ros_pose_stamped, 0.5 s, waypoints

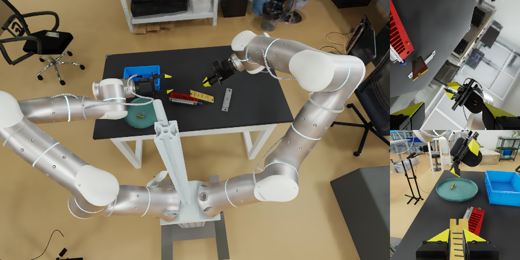R 586 -143 180, -10 81 -58, 99 12 0, 12. L 577 57 200, 15 -98 -12, 55 -2 83, 63. Camera -173 -29 1036, 48 -3 -88, -9 -100 -2
right_pose: {position: {x: 0.5862, y: -0.1434, z: 0.1797}, orientation: {x: -0.588, y: -0.664, z: -0.306, w: 0.345}}
right_gripper: {position: 0.0125}
left_pose: {position: {x: 0.5773, y: 0.0567, z: 0.2004}, orientation: {x: 0.701, y: 0.267, z: -0.138, w: 0.647}}
left_gripper: {position: 0.0628}

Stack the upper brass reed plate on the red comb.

right_pose: {position: {x: 0.5977, y: -0.1134, z: 0.1974}, orientation: {x: -0.583, y: -0.627, z: -0.334, w: 0.394}}
right_gripper: {position: 0.0000}
left_pose: {position: {x: 0.5749, y: 0.0348, z: 0.2077}, orientation: {x: 0.672, y: 0.221, z: -0.128, w: 0.695}}
left_gripper: {position: 0.0624}
